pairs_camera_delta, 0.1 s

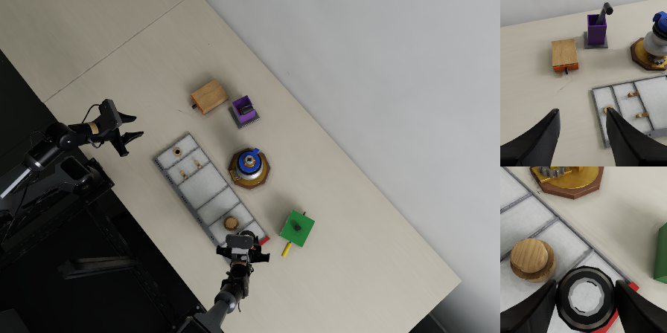R -10 233 1307, 17 -47 86, 98 13 -12, 56. L -341 -118 1207, 66 -20 72, 45 88 -17, 45. Camera 1387, 0 -20 -98

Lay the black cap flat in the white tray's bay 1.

R: position x=-8 y=+11 z=+18 rotation rx=+0.0 ry=-4.4 rz=-2.2 grip=-6 | L: position x=+0 y=+0 z=+0 rotation rx=+0.0 ry=+0.0 rz=-0.1 grip=+1
